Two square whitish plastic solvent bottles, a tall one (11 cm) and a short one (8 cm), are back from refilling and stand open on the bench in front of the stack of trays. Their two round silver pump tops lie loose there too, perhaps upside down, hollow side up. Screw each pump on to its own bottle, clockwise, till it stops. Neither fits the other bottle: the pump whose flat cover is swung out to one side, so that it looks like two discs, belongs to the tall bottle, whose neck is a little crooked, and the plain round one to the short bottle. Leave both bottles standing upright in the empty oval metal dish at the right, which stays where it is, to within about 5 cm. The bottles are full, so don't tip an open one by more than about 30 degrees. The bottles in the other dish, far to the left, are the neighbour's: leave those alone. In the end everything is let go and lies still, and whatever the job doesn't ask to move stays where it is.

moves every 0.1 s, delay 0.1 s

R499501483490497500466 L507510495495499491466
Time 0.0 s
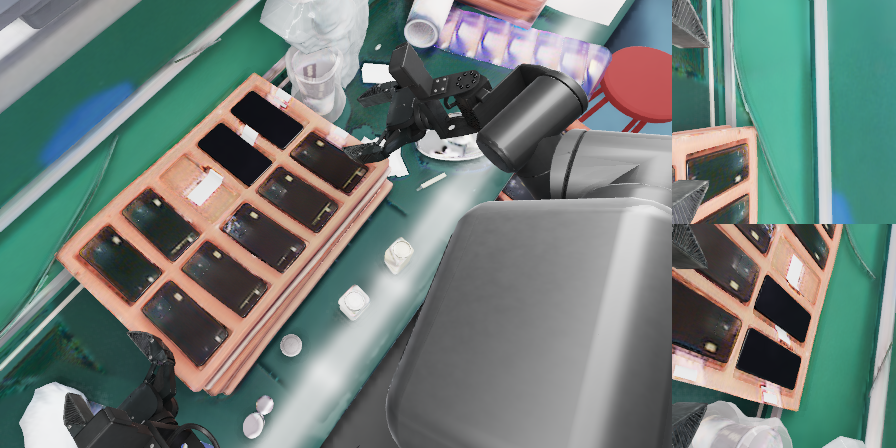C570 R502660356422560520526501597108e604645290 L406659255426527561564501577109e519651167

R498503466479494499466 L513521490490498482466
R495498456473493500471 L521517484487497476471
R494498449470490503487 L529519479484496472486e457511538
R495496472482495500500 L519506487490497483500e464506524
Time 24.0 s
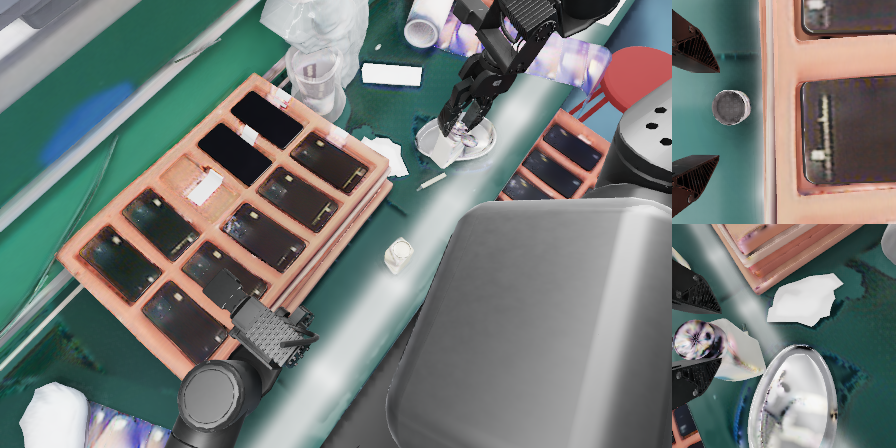C570 R564672365482597485593522528042e627568334 L477692261500600502561498579076e450622180

R545514545500508498490 L496503498
R531510531500505499490 L496502498e489484504
R521507522501504499490 L497502497e486480505
R508503510 L494501496
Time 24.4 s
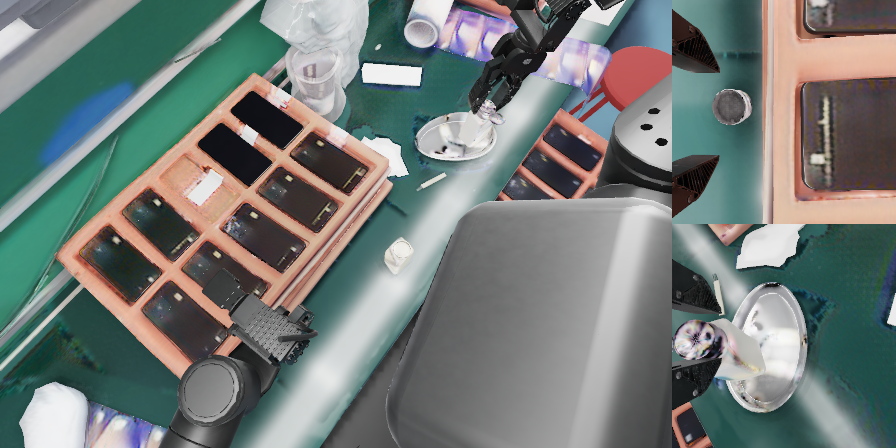C570 R578676378483598486596520521042e625568336 L477693261501600501561498579076e448620181

R503501504e497497502 L496501497
Re497496502 L498502498
L498502499
hold
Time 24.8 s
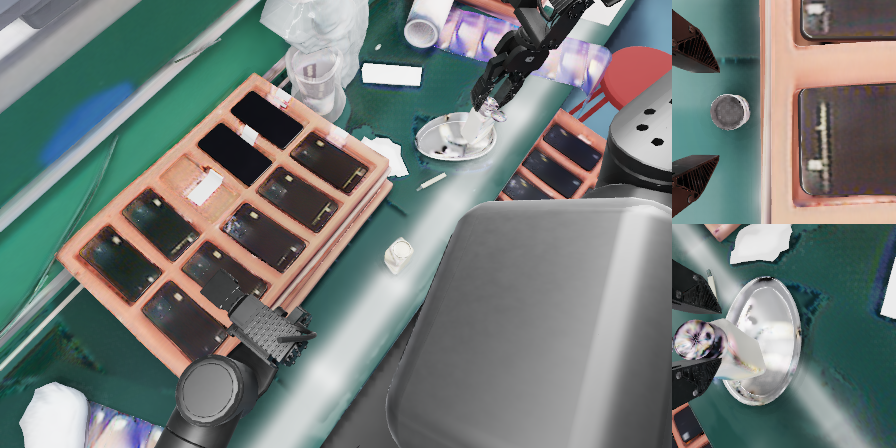C570 R580677379483598487596520520042e625568337 L476693260500600501562499579076e446618182

hold
hold
hold
hold
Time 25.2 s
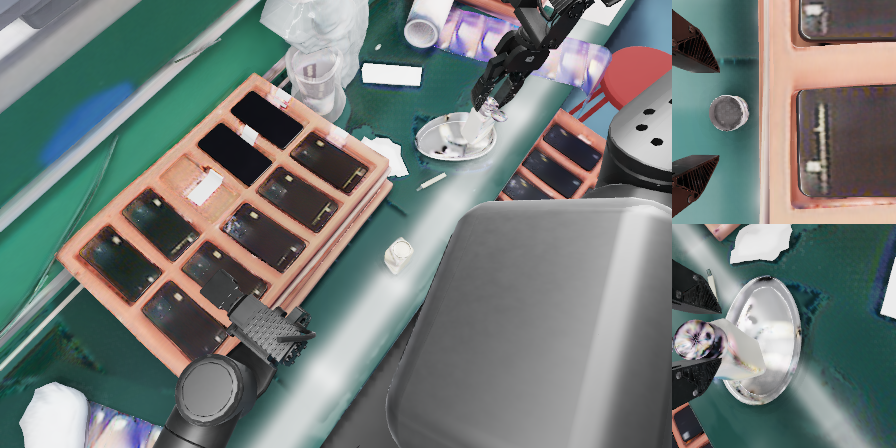C570 R580677380482598487596520520042e624568337 L476693260500600501562499579076e446617182

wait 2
R500502501
R501504502
R501506502
R502507502
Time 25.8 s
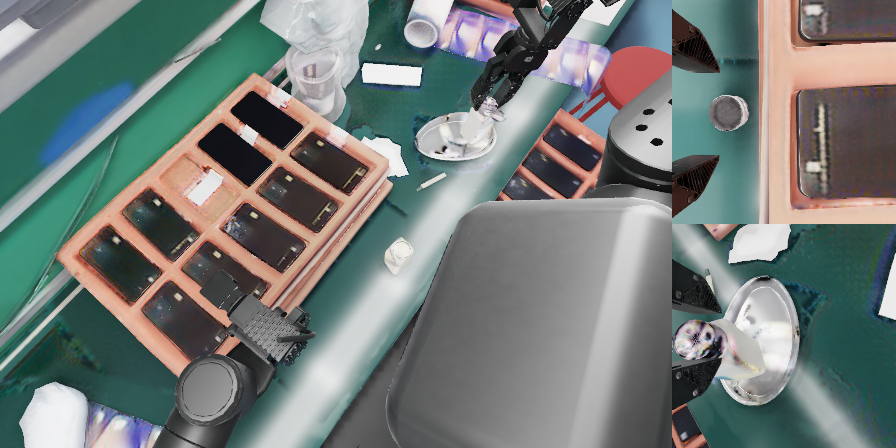C570 R580678380483598487596520520042e624568337 L476693260500600501562499579076e446617182

R501506503
R501506503
R500506502
R500506500
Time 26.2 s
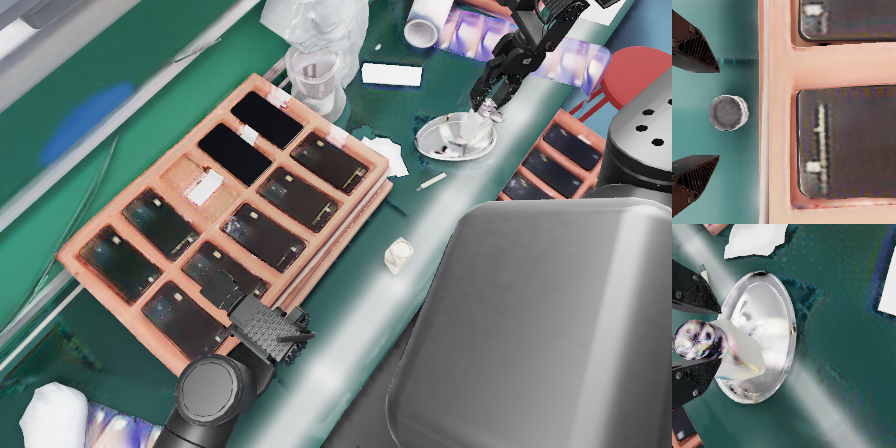C570 R580680381483598487596520520042e623569338 L476693260500600501562499579076e446617182

R500506500
R500507500
R500507500
R500507500
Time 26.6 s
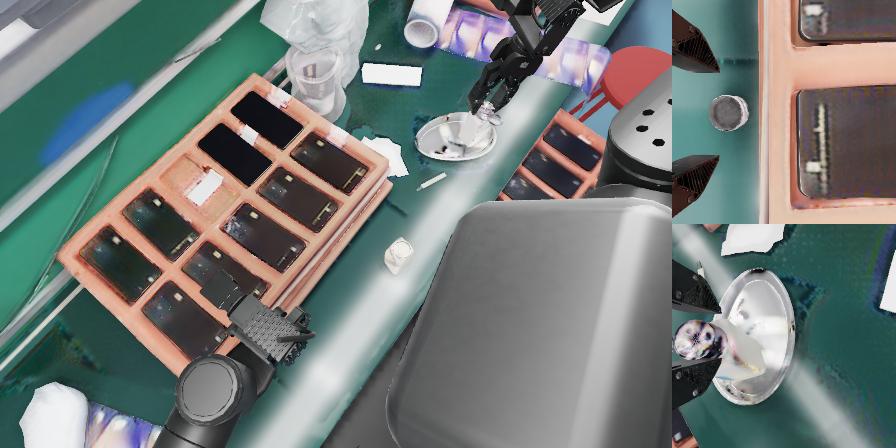C570 R580683381483598487596520520042e623570339 L476693260500600501562499579076e446617182

R500506500
R500506500
R500500500
hold
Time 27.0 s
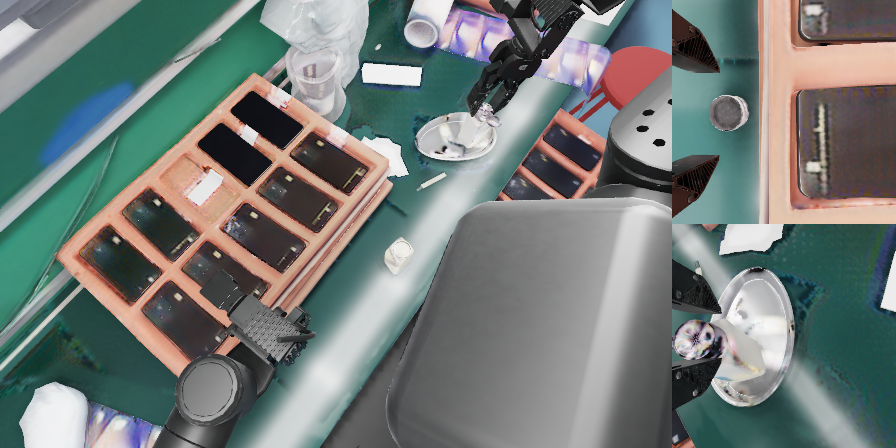C570 R580683381482597487596520520042e622570339 L476693260500600501562499579076e446617182

hold
hold
hold
R500500499500500500534
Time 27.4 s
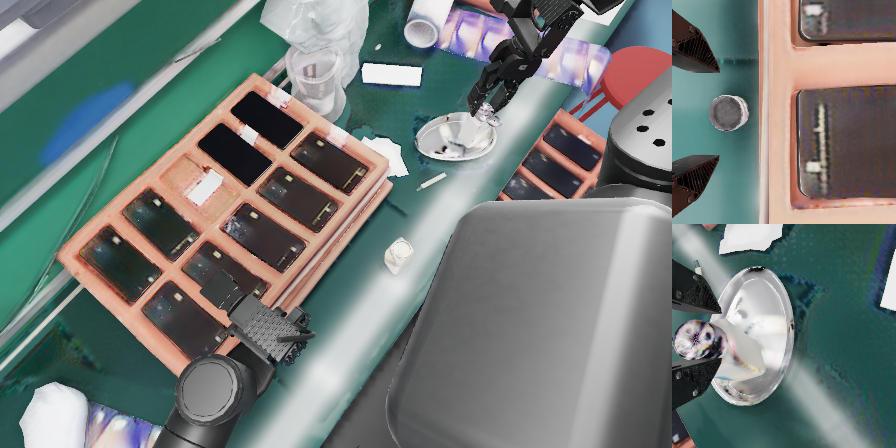C570 R580683381482598487596520520042e622570339 L476693260500600501562499579076e446617182

R500499499500500500534
R500493500500500501526 L500510499
R501487501500500501510 L501519499e495492507
R502483503 L502526497e494493509
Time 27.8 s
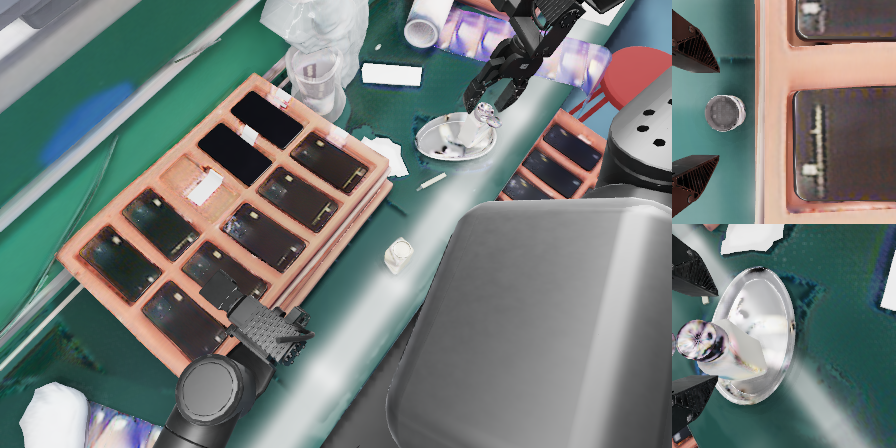C570 R580681381482597487596520520073e623570339 L476697260501600501561498579076e446617182

R503482504 L499526498498500501500
R503485504 L500523498
R504489504 L502519499
R504495503 L502511499
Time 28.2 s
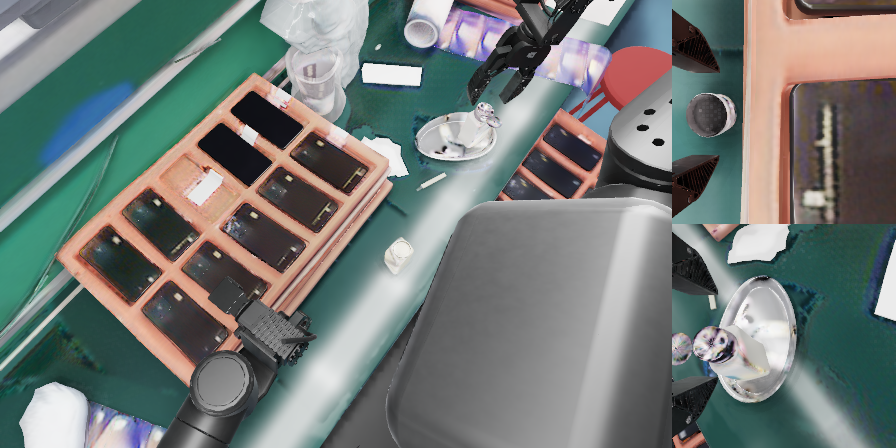C570 R580675381482597487596521521074e624568337 L475706260500600500560500580076e445616185

R503498503 L503504499e498497503
R502500501 L502501500e497496503
R502500501
R502500501 L502499501
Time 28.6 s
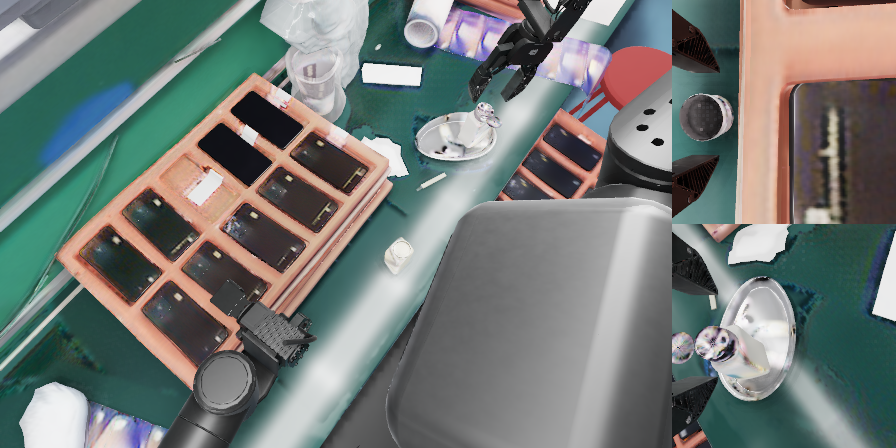C570 R580675382481597487596521521074e624568337 L475707259500600499561500580076e445616186

R502500501 L502499501
R502500501 L502499501
hold
hold
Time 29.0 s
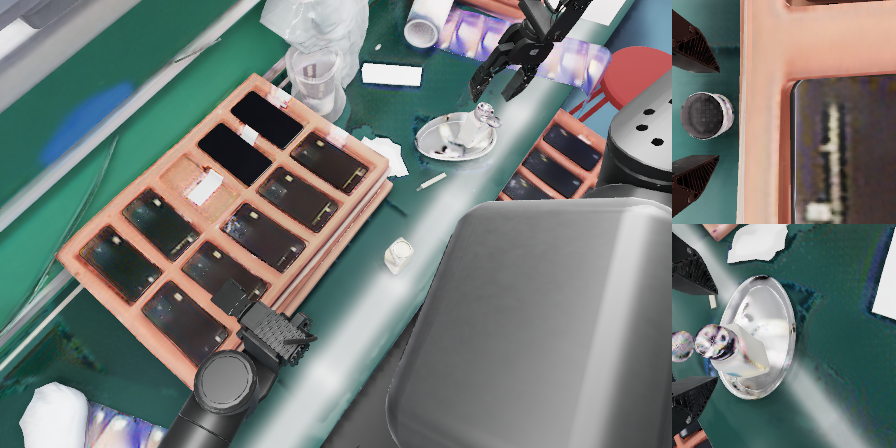C570 R581675382482597487596521520074e624568337 L476707260500600500561500579076e445616186

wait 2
L500500500500500500460
L500500500500500500460
L500500500500500500461
L500500500500500500480
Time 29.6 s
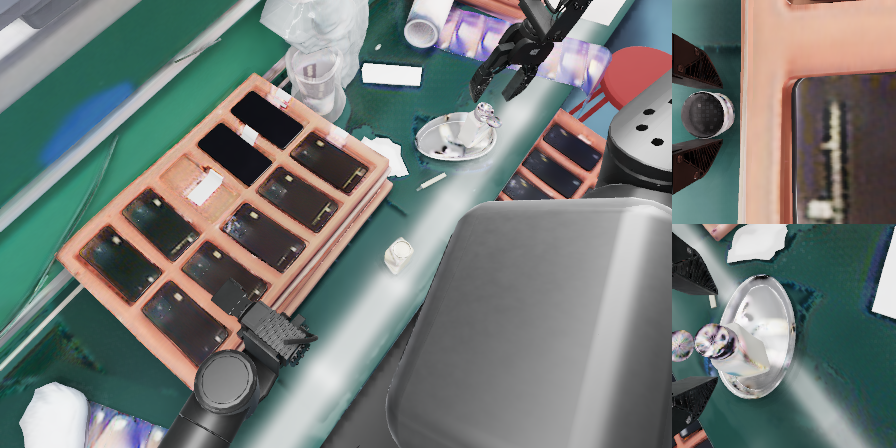C570 R581675382482597487596521520074e624568337 L476707260500600500561500579042e445616186

L500500500500500500487
L500500500500500500487
L500500500500500500487
R496483494498498503500 L500486500502501500490
R492467489496497506500 L500471500503503501490
R476472475494496512500 L497456502511508503490
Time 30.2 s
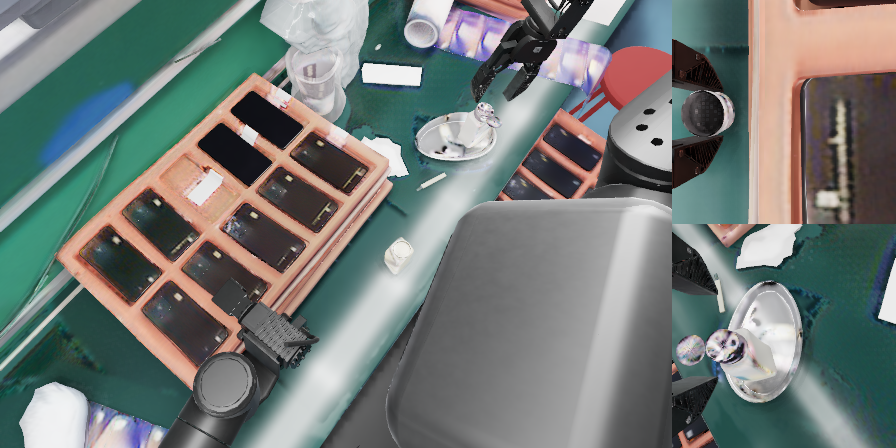C570 R579668379478596483594525522074e625567336 L477701259500600501562499578042e444613181

R463485458491494516500 L498447503519513503490
R456495445489492517500e504497496 L497445501521515504490
R456499445490491516500e502498498 L498445502522515505490
R460501443490491515500 L501455504524516505490
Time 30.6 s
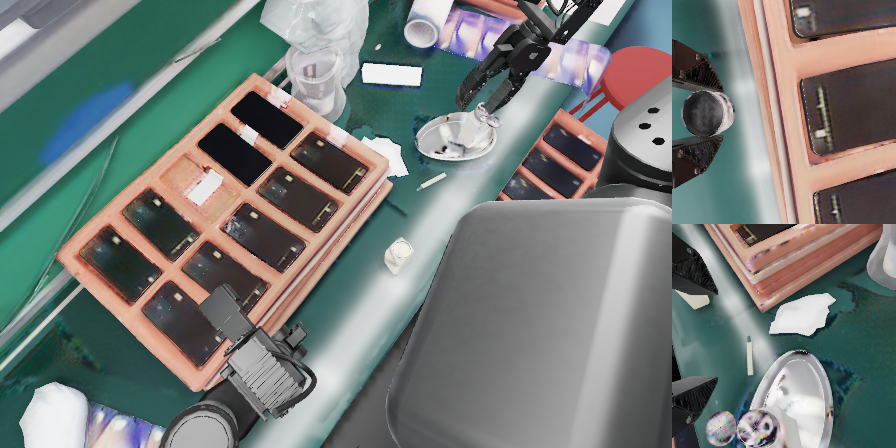C570 R562664361458585469583550525074e627567334 L477680261500595531577480560042e444603166

R458500443489492516500 L502465505525518505490
R457499443489492517500 L505477504524518505490
R456500442490491517500e494508508 L505483505524517505490
R456499441489491517500e490506512 L509491504523518504490
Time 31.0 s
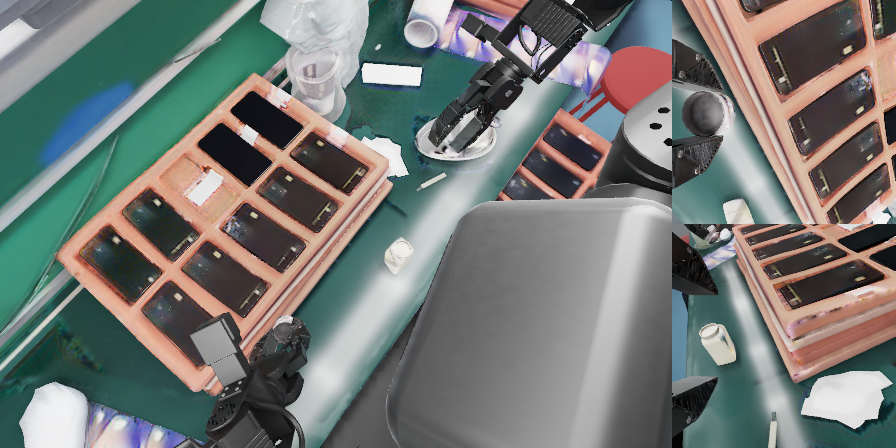C570 R543663341442567454564573524074e627571335 L479668265509576564591468526042e451596148

R459500439489491516500 L509496504523517504490
R459501440489491515500 L510499504523517503490
R458498440489491516500 L510502504523517502490
R458498440489491517500 L509503504523516503490
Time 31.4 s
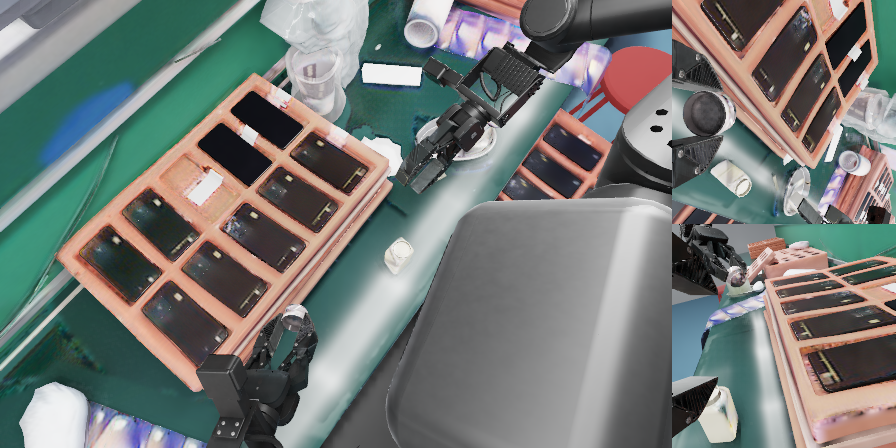C570 R525663319434544439542589519074e620576342 L483664269527548584595470487042e457597140

R459498440489491517500e461518528 L509504503522517503490
R460498439489490516500e453521529 L510503504523517503490
R463499437488490515500 L508503506523517504490
R465499442489491514500 L508505505520516503490
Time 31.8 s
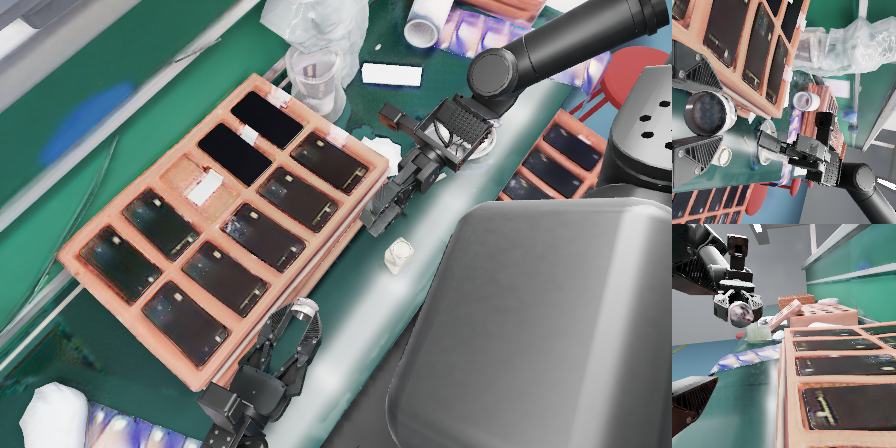C570 R506661297434517427515598509074e604584352 L488662272548517586587485454042e456606146

R469501448490492513500 L505504505519513503490e499536528
R477502464493494509500 L503504504514509503490e502528521
R486503474496496506500 L501504503508506502490
R493502488498499503500 L500503501504503501490
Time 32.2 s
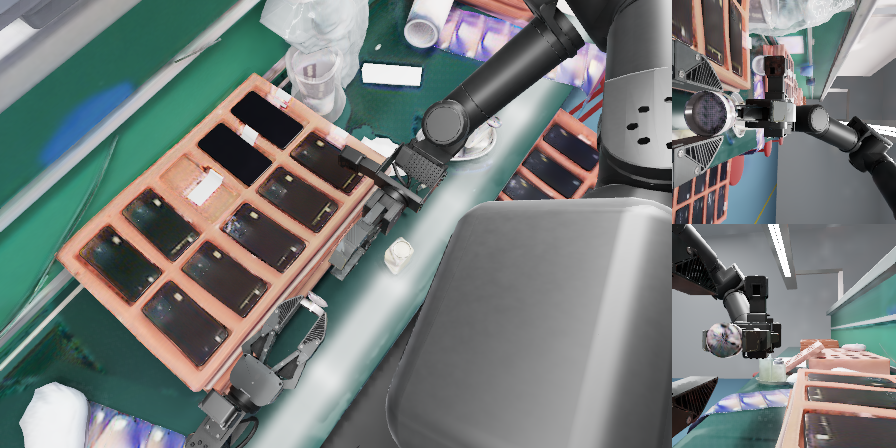C570 R495661283438500421499600500074e588594357 L490662274561500579579499439042e456616155

R500501494 L499502501
L500503499
L499502499
hold
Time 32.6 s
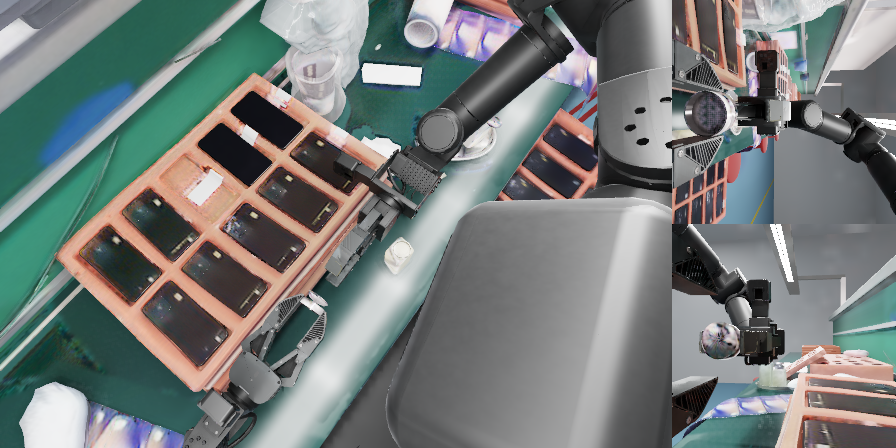C570 R495661281439499421499600499074e585596357 L490663274562500579579500438042e456618156

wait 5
R493501488501497499500
R486501477502494499500
R483498475503493500500
R483499479503494500500
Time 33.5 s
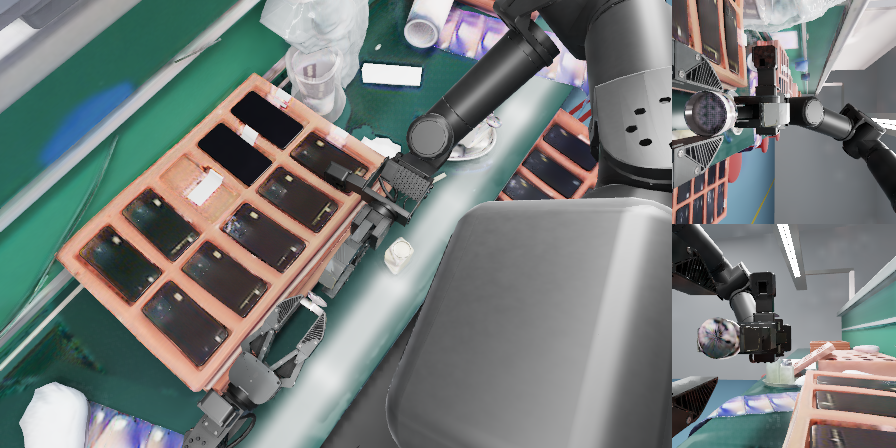C570 R491662274444502417501600501074e581598358 L489663274562500579579500438042e456618156

R490499489501497500500
R496498497
R498500501
hold
